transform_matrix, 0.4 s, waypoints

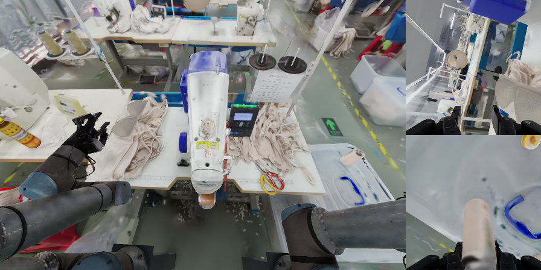R 250 -803 -4, 43 -38 -82, 65 76 -1, 41. L 483 438 288, 98 -3 -19, -19 -20 -96, 44. Camera 77 -1 754, 59 5 -81, 4 -100 -3
right matrix: -0.625 0.649 0.433 0.250 0.529 0.761 -0.376 -0.803 -0.574 -0.006 -0.819 -0.004; gripper: 0.041
left matrix: 0.007 -0.192 0.981 0.483 -0.979 -0.200 -0.032 0.438 0.203 -0.961 -0.190 0.288; gripper: 0.044

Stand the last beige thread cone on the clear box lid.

right matrix: -0.625 0.645 0.440 0.233 0.513 0.764 -0.392 -0.795 -0.589 -0.019 -0.808 -0.010; gripper: 0.001
left matrix: 0.007 -0.194 0.981 0.483 -0.979 -0.200 -0.032 0.438 0.203 -0.960 -0.192 0.288
